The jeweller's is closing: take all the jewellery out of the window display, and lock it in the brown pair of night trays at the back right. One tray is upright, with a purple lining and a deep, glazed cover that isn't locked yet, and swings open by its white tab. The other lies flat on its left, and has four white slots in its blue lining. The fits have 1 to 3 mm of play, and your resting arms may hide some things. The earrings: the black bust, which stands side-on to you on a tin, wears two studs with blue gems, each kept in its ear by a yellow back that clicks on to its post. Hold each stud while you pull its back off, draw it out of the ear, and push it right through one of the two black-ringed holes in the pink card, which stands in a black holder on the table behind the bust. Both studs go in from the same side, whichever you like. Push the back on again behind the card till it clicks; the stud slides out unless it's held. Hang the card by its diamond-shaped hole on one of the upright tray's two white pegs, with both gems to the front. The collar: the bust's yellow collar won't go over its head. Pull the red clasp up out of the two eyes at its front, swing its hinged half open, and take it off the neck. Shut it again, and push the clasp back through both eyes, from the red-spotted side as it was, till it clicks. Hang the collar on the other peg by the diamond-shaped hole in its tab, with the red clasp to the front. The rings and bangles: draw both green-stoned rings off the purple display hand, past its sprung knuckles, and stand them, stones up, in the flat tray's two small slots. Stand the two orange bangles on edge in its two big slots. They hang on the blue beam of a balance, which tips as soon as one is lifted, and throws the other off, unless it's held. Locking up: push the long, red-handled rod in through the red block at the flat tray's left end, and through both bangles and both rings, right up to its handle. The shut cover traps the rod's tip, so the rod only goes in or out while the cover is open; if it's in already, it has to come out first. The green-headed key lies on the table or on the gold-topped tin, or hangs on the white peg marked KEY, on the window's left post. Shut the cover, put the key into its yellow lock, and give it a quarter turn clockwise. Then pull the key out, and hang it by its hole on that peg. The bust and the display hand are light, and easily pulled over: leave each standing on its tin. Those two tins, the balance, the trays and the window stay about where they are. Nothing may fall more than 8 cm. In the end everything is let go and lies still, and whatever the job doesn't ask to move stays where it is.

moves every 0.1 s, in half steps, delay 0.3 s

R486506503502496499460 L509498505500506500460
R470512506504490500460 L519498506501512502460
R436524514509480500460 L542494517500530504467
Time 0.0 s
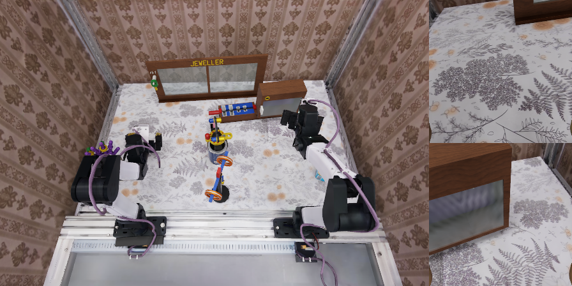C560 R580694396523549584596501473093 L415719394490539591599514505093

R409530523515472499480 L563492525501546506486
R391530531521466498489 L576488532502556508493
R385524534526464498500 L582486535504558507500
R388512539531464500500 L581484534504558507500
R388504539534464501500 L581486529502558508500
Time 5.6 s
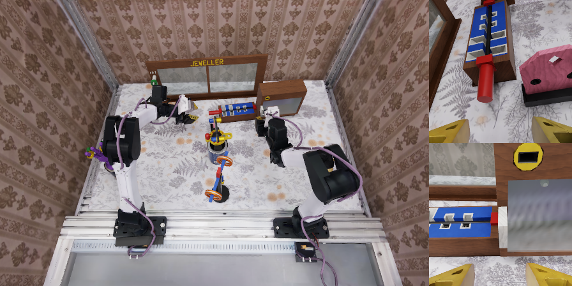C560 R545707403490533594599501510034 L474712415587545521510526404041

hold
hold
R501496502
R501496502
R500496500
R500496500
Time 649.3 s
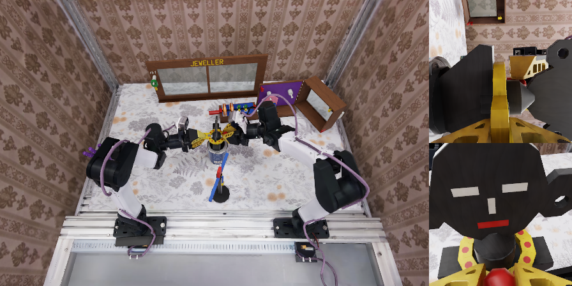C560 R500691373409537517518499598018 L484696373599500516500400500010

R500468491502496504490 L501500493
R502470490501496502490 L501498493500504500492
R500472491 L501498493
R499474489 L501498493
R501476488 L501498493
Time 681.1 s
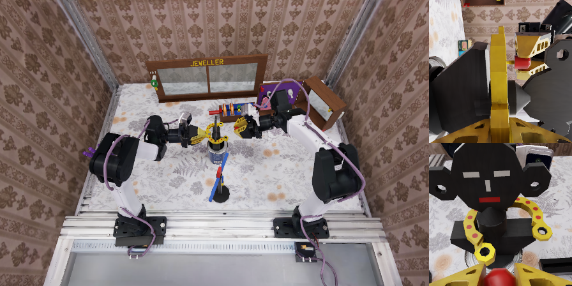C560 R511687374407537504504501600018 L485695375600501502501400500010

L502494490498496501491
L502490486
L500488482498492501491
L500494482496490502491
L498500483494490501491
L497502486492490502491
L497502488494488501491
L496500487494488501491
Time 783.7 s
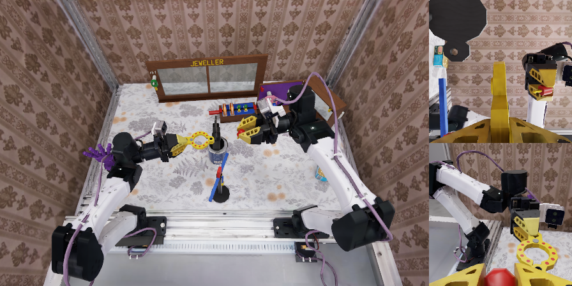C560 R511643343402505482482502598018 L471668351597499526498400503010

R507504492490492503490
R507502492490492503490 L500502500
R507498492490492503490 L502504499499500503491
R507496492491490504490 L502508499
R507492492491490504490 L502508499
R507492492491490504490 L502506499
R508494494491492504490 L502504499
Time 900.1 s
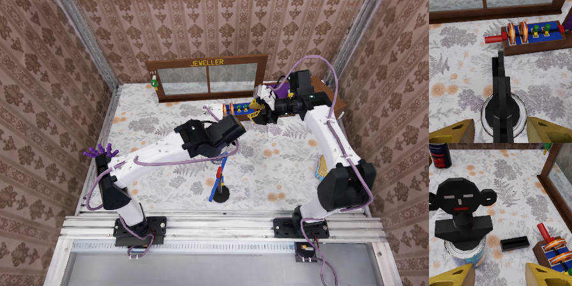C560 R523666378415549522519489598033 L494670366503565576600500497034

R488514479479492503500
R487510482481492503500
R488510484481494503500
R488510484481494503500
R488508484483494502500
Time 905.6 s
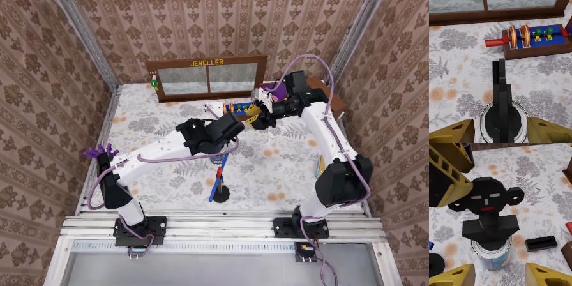C560 R521668374414549512514500599033 L494672369502564577600500498034

L501502502
L500504504
L501508511
L500512513
L502512513
L503512512
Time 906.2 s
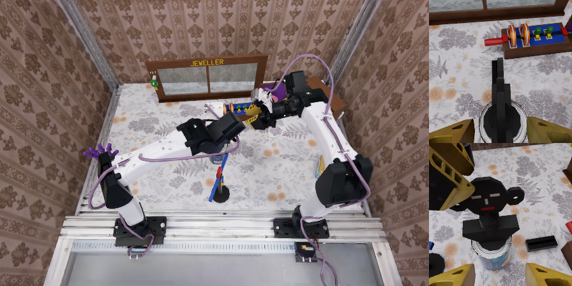C560 R521668374414549512514501599033 L494673370502564577600500498034

L503512512
L503512512
L503512512
L504510509
L504508505
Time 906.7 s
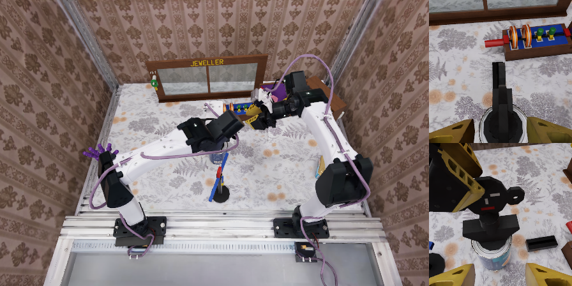C560 R521668374414549512514501599033 L494674372502564576600500498034

L504506503
L503504501
hold
L500504500
L500504500
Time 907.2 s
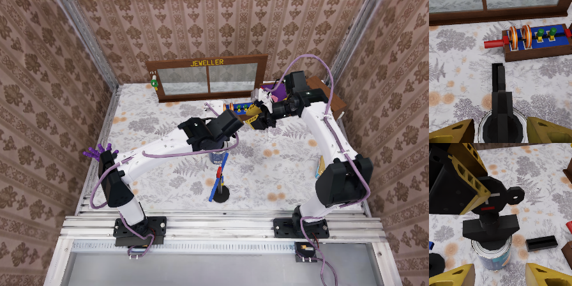C560 R521668374414549512514501599033 L494675373502564577600500498034

hold
hold
L500502500500500500466
L500502500500500500466
L500502500500500500487
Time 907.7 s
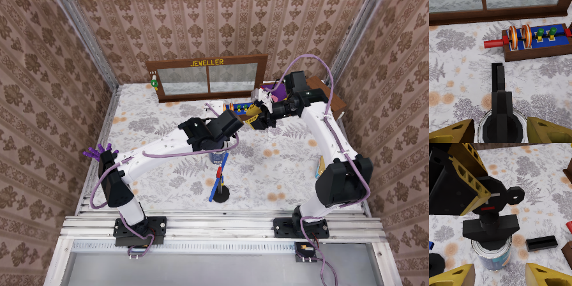C560 R521668374414549512514501599033 L494676373502564577600500498034

L500502500500500500495
L500500500500500500495
L500500500500500500495
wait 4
L500498500
L500494500
L500488500
L500480500
L500478500500512500495
L502474499502522499495
L501474497502534499495
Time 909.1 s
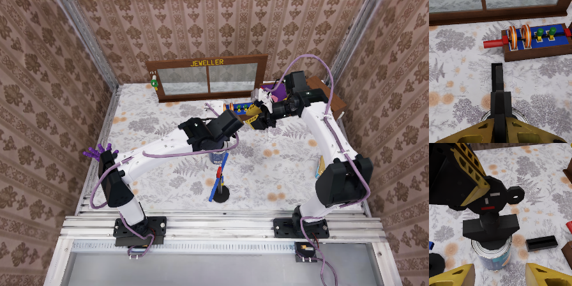C560 R521668374414549512514501599033 L494676374502564576600500497006

L499474494501544497495
L500474491501550497495
L504474489501554497495
L510474488504556498495
L514474487504558498495
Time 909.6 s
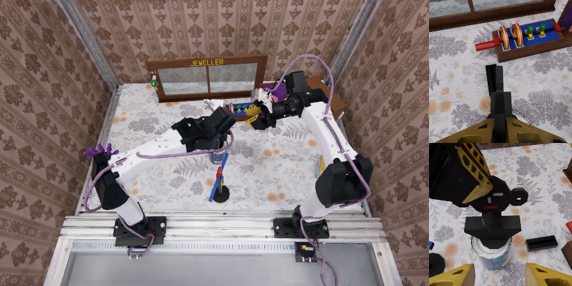C560 R521668374414549512514501599033 L494676375512565575599501484006

L517476485505558496495
L518476482504560494495
L517476480504560494495
L519474480504562494495
L520476477502562495495
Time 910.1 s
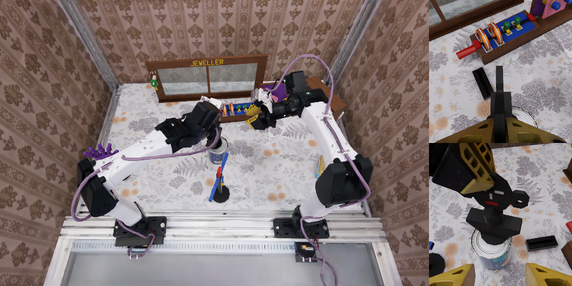C560 R521668374414549512514501599033 L493676376532566568590502457006

L521476474502562495495
L521476470504564494495
L520476468504564494495
L519476466501564493495
L520476468501564493495
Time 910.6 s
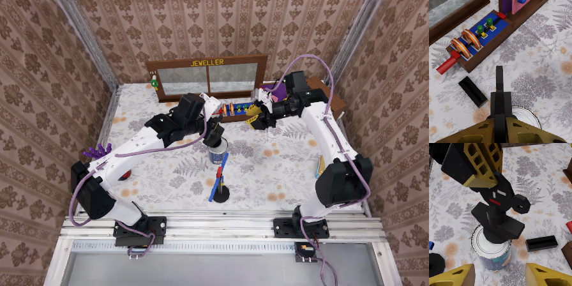C560 R521668374414549512514501599033 L493676377550566556573502432006

L521476470501564493495
L521478470500564496495
L520480468499564494495
L519480466499564494495
L515482463497562495495
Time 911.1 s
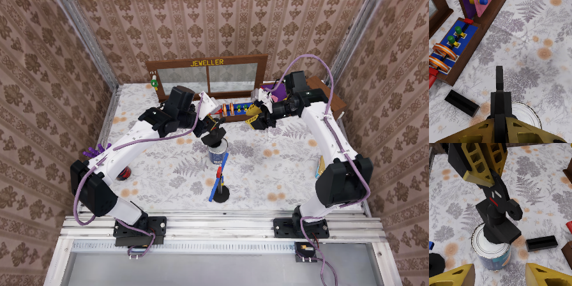C560 R521668374414549512514501599033 L494676376565566538549502413006

L515484462497562495495
L512484461496552495495
L508486462495544494495
L506486462493530495495
L505486464493522495495
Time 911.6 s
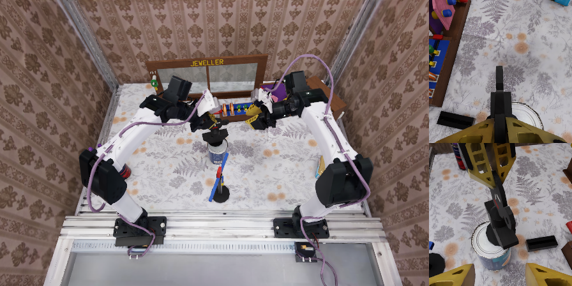C560 R521668374414549512514501599033 L495676377573566517520503402006

L504484467491514495495
L505486469491512495495
L505486473489508496495
L505486473489508496495
L505486473489508496495
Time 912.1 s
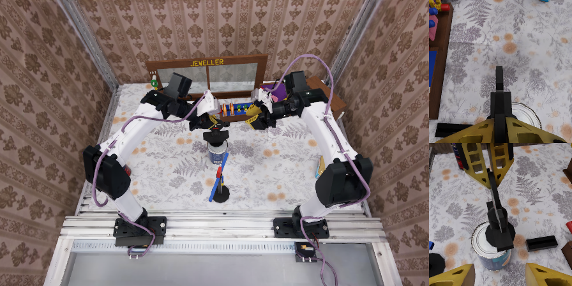C560 R521668374414549512514501599033 L496675375575565508507504400006

L505486473489508496495
L506486475491508495495
L504486476491508495495
L506484475491508495495
L506486475491506495495
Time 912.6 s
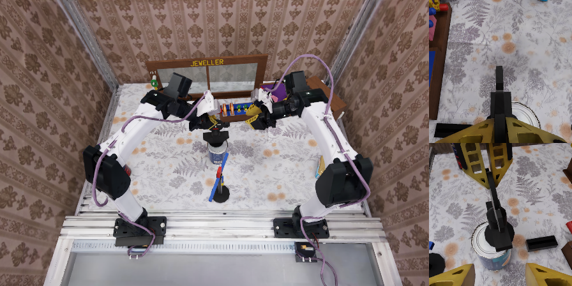C560 R521668374414549512514501599033 L496675375575565508506504400006

L504484476491506495495
L504486476491506495495
L504486476491506495495
L504486476491506495495
L504486476489506496495
L504486476491506495495
L505486478491506495495
L506484479493506495495
L506484481493506495495
L505484482493506495495
L505484482494506496495
L505484484494506496495
L505484484496504495495
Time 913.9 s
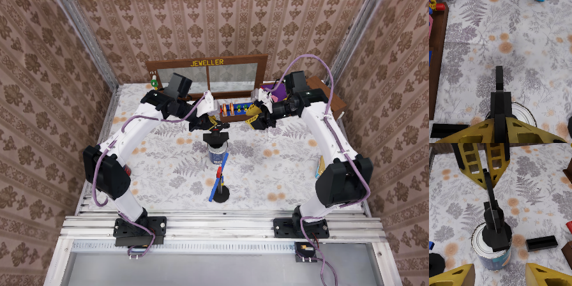C560 R521668374414549512514501599033 L496676374575565506506503400006

L506484486496504495495
L506484486496504495495
L506484486496504495495
L506484486496504495495
L506484486496504495495
L506484486496504495495
L505484487496504495495
L505484491497504495495
L507484496501502493495
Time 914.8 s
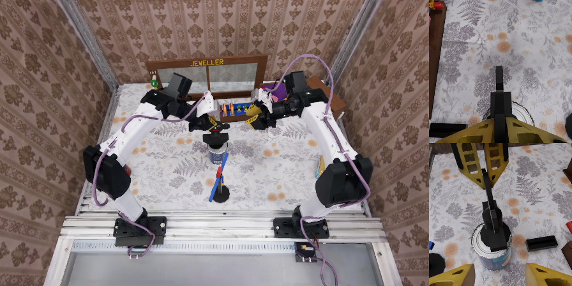C560 R521668374414549512514501599033 L495676373575566505506501400006

L509484500504502494495
L507486501504502494495
L507486501504502494495
L505484502504502494495
L507484501504502494495
L507486501504502494495
L507484501504502494495
L507484501504502494495
L507484501504502494495
L507484501504502494495
L507484501504502494495
L507486501504502494495
L506486504504502494495
L504488505505500496495
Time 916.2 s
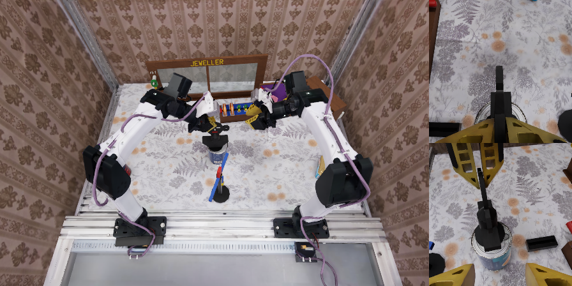C560 R521668374414549512514501599033 L495675372575566502505498400006

L504488505
L504490505
L504490505
L503490505
L503490505
L504490507
L503490505
L503490505
L503490505
L504490505
L504490505
L503490505
L503490505
L503490505
L503490505
L503490505
L503490505
L503490505
L502492504
L501492502
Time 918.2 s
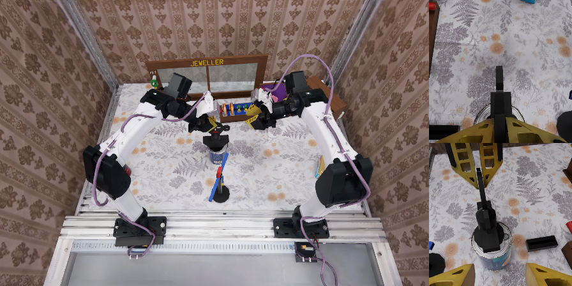C560 R521668374414549512514501599033 L496675372576565502504498400006

L501494502
L500494500
L500494500
L502496499
hold
L502502499
L501506497
L501510497502502499495
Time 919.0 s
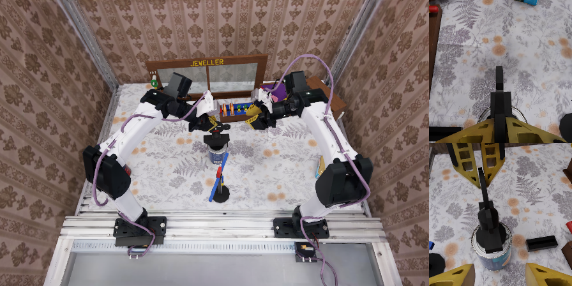C560 R521668374414549512514501599033 L496674372576565503504499400006

L500516496
L499522494
L498522492
L500518491
L498516492
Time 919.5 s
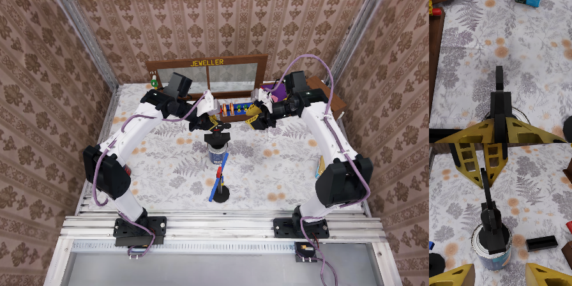C560 R521668374414549512514501599033 L496675373577564504504501400006

L497516490
L496516491
L495516489
L495516489
L495516489
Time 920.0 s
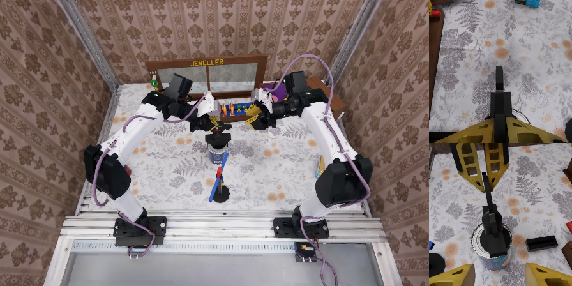C560 R521668374414549512514501599033 L497676373578563504504501400006

L495516489
L495516489
L495516489
L496516491
L496516491495500504495
L500500500500500500495
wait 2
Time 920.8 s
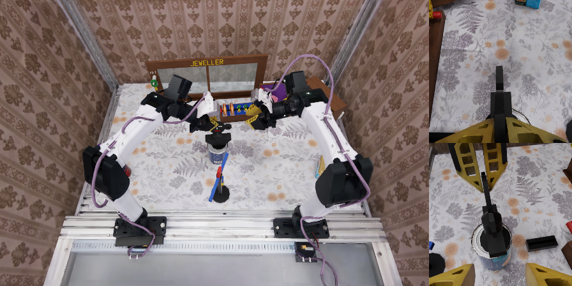C560 R521668374414549512514501599033 L497675373578562504504502400006

hold
L500500500500500500535
L500500500500500500535
L500502500500500500524
hold
L497504499
L496504497
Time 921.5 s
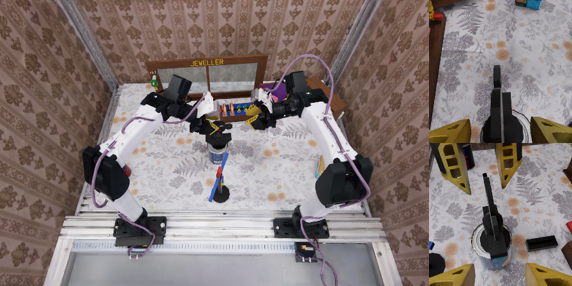C560 R521668374414549512514501599033 L497675373579561505504503400040

L496504497
L496504497
L496504497
L496504497
L496504497
L496504497
L496504497
L496504497
L496504497
L496504497
L496504497
L496504497
L497502499
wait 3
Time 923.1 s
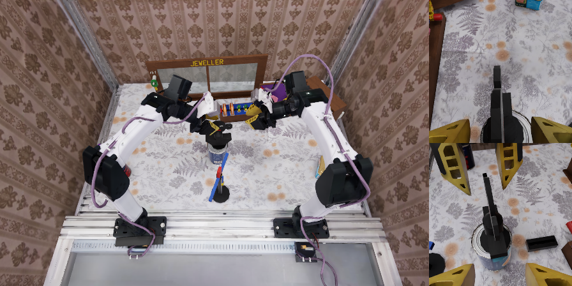C560 R521668374414549512514501599033 L497675373579561504503503400040

L489494501499498503494
L480488501499498503494
L464474500
L451456500
L440442505505498497500
L437438504506496495500
L438454515509486491500
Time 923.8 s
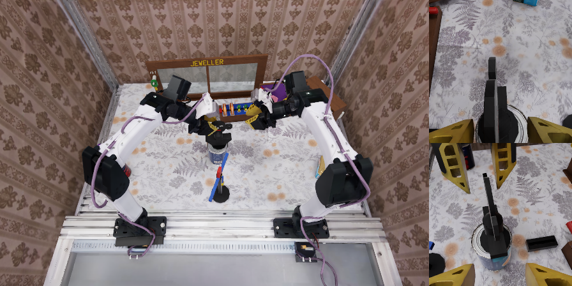C560 R521668374414549512514501599033 L493675373577563504505500400035

L441468529512478488500
R474500502500492491500 L437488549516466483500
R450498502499484485500 L436502569521456479500
R426498508499478476500 L442506577523454478500
R423510516498476470500 L451498582525456479500
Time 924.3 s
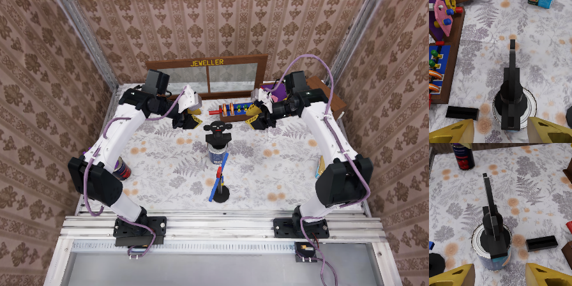C560 R520668373414550511514501599033 L480668376579560516516505402035

R443524515496484469500 L454494587531456481500
R461530512495490471500 L448496590531454482500
R489530510494496478500 L440502592533450481500
R501526511497500484500 L435498594533448481500
R508524512497502488500 L431496596535446481500
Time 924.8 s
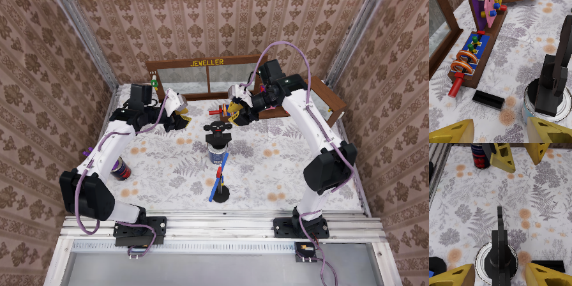C560 R505664374418557499497497600033 L470674383578551537539507408035

R506522513497502490500 L430490597537444480500
R504520513497502490500 L427490596539444481500
R503518516498502492500 L424490595539444481500
R503518516500502491500 L422494596538442481500
R502518517501502493500 L421504597535442481500
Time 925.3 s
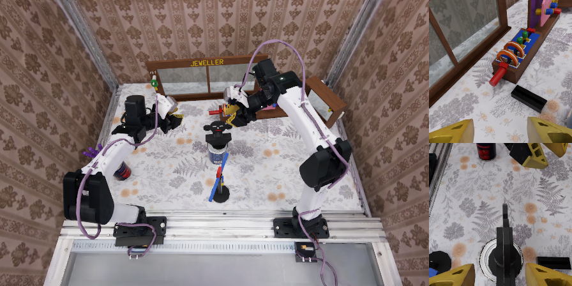C560 R504666373421561496495500600033 L458684396566538565566511426035

R502518517501502493500 L419510593532442480500
R501518515499502494500 L413508590534440479500
R503518514498502492500 L414502583535442481500
R503518514498502492500 L415498577537444480500
R503518514498502492500 L411506577537442480500
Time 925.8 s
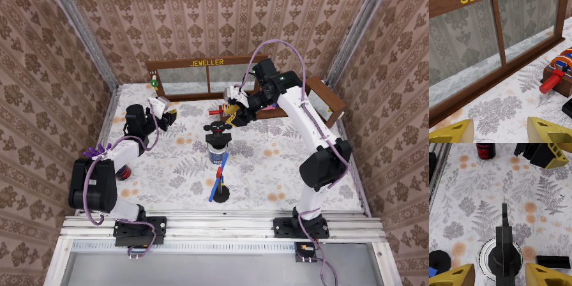C560 R504666373421561497496500600033 L449690407550526583583511446035

R501518515499502494500 L404516576539438479500
R501518515499502494500 L398530574539436479500
R502516513 L397530571540434478500
R501514511 L409506560539444481500
R501512511 L424476549541452484500
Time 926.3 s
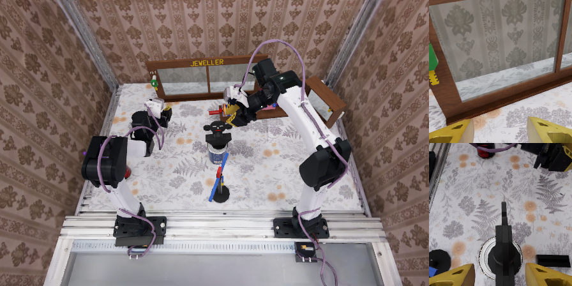C560 R504666373422562497496500600033 L437702420526514595596508472035

R501512511 L442452531539466488500
R501512511 L456452519531474491500
R501512511 L465464510523482493500
R501512511 L469476509517484494500
R502510508 L471482510515486495500
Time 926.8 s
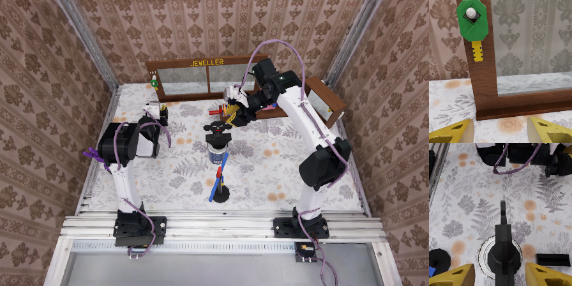C560 R504666373422562497496500600033 L428710428505503600600503495035

R502508508 L471486510513486496500
R501508506 L473486509512486497500
R501506506 L471488510512486497500
R501506506 L471488510512486497500
R501508506 L473488509512486497500
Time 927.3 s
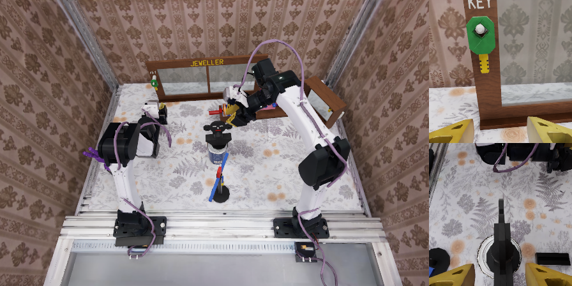C560 R504667374422563497496500600033 L427708428503500600600502497035

R501506506 L473488509512486497500
R501506506 L473488509512486497500
R501506506 L473488509512488497500
R501506506 L473488509512488497500
R501506506 L477490507510490497500
R501506506 L480490505509490496500
R501506506 L483490506509490496500
R501506506 L483490506510492497500
R500506504 L485490505510492497500
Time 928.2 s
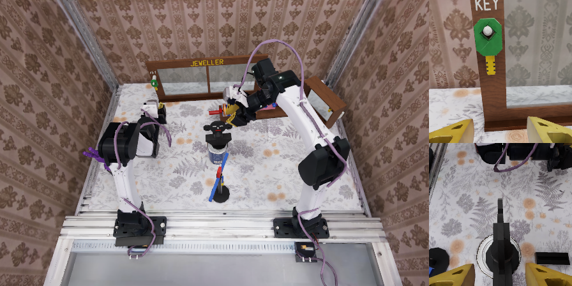C560 R504667374423563497496500600033 L426707429501498600600501499035

R502504504 L485490505508492498500
R502504504 L485492505508492498500
R501502502 L485492505508492498500
R502502504 L485492505508492498500
R502502504 L487492504508492498500
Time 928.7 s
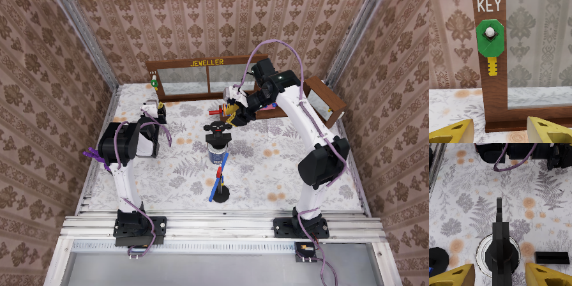C560 R504668374423563497496500600033 L425707429500498600600501500035

R502502504 L487492504508492498500
R501504502 L489492505508494498500
R502504504 L491492504505496497500
R496508502 L491494504505496497500
R492512502 L490494503505496497500
R487516502 L490496503505496497500
R485520501 L490494503505496497500
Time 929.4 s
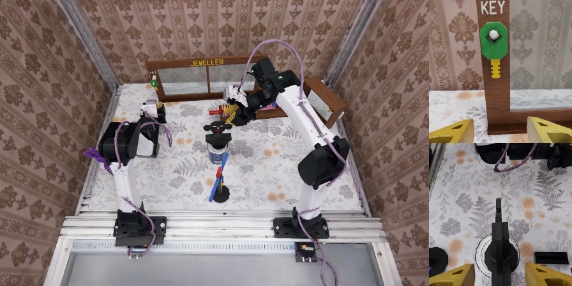C560 R504667374423564497496500600033 L425707429499497600600501501035

R483524502 L490496503504496498500
R484526503 L490496503504496500500
R483522506500502500500 L490496503504496500500
R483518506 L490496503504496500500
R487514506 L490496503504496500500
R492514506 L490496503504496498500
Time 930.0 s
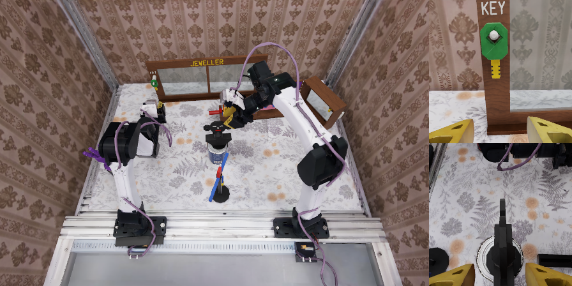C560 R502670374424564496495501600033 L425707429499496600600501501035

R496510506 L493496504
R495508504 L495496503
R495508504 L496498502
R497508504 L496498502
R497508504 L496498502
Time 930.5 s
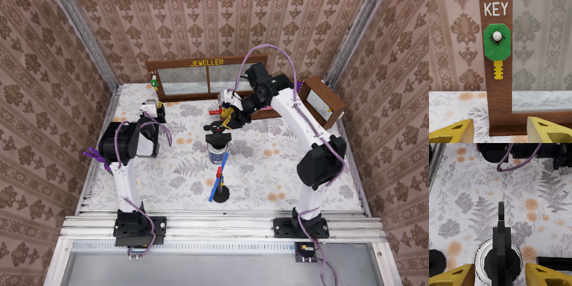C560 R500671374423564496494500600033 L424707429498496600600500502035

R497510504
R497510504
R497508504
R497508504
R497508504
R497508504
R497508504
R496508502
R498504501
hold
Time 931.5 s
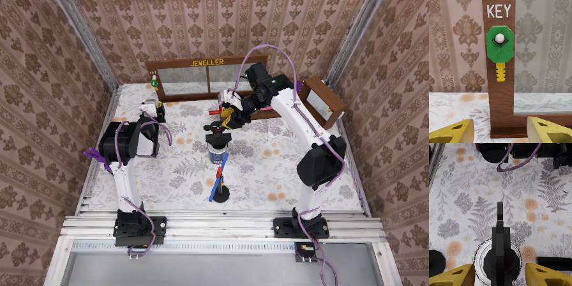C560 R500672374423564496495500600033 L424706430497495600600500503035

R498496501
hold
R499496498
R499496498
hold
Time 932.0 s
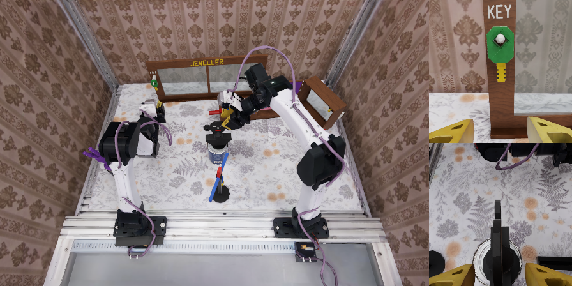C560 R500673375423564496496501600033 L424706430497495600600500503035

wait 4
R499498498
R495502498
R490506498
R487508497
R488506499
R489504501
R490504503
R489504501
R489504501
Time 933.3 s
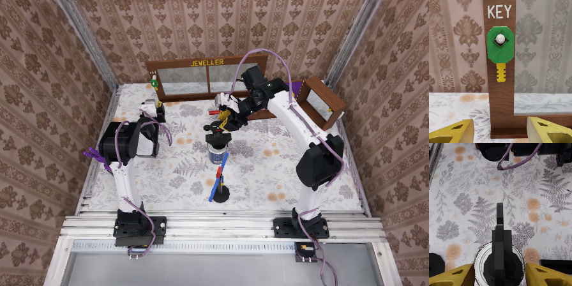C560 R498675374424564496495501600033 L424706430497495600600500503035

R492500502
R495498503
hold
hold
hold
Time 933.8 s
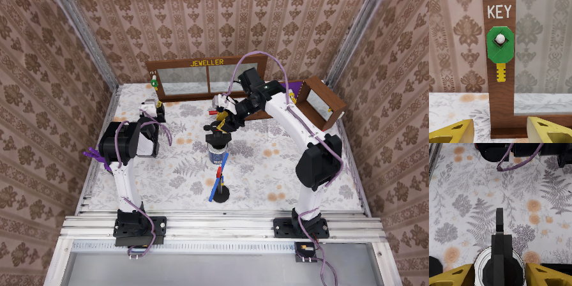C560 R495676374424564496495501600033 L424706430497495600600500503035

hold
hold
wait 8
R502496499500500500466
R502498499500500500466
R502498499500500500487
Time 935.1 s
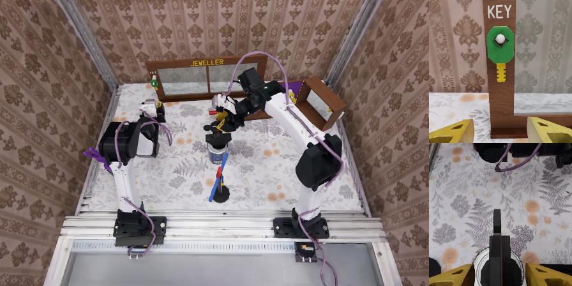C560 R495676374423564496496500600033 L424706430497495600600500503035

R501496497500498500495
R502496499500498500495
R502496499500500500494
hold
hold
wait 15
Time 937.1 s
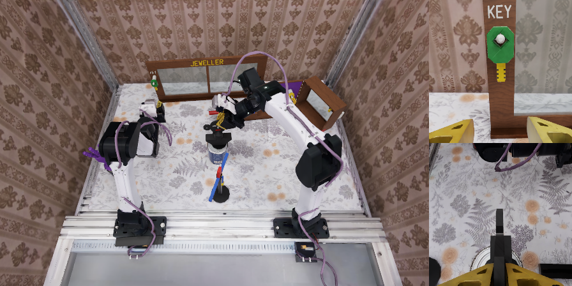C560 R495677374424564497496500600006 L424706430497495600600500503035

hold
hold
R498494501
R498492501
R498484501
R496478502
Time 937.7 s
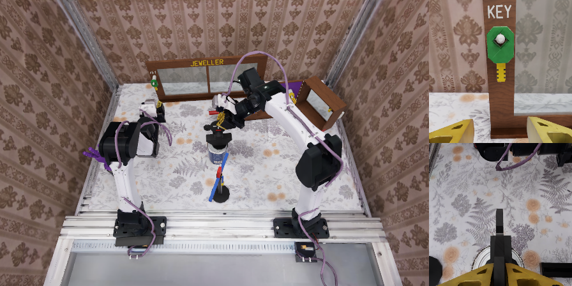C560 R496676374424565496496501600006 L424706430497495600600500503035

R495478503502510504494
R493484504502520504494
R493490504502532504494
R490488503505540506494
R487484511506546508494
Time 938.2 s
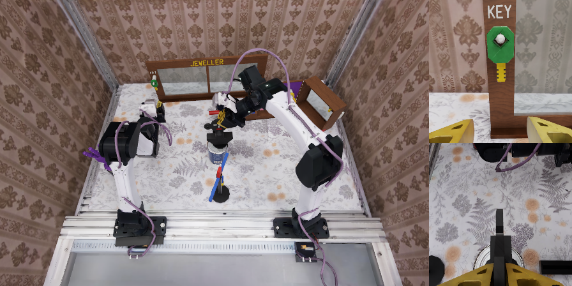C560 R496674374425566498498502600006 L424706430497495600600500503035

R486484520509550509494
R485484528509552509494
R486486531511554508494
R486484531511556508494
R489482532512556510494
